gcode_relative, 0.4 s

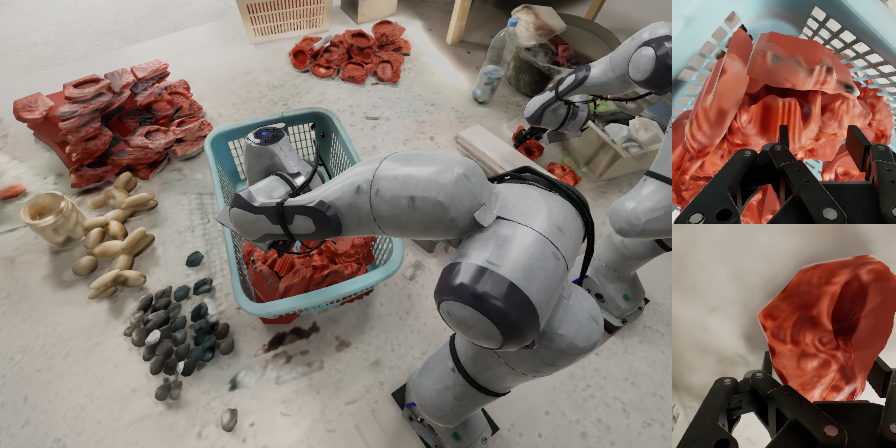R 502 -593 13, 19 -7 -98, 26 96 -2, 77. L 468 487 238, -3 13 -99, 91 41 2, 52. Camera -19 605 1035, 48 -30 -82, -53 -85 0

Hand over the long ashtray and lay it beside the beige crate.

T1 G91 G1 X1.0 Y-0.6 Z0.5 A0.0 B-0.1 C-0.1 S37.1
T2 G91 G1 X-0.4 Y-0.4 Z0.2 A0.0 B0.0 C0.0 S52.8
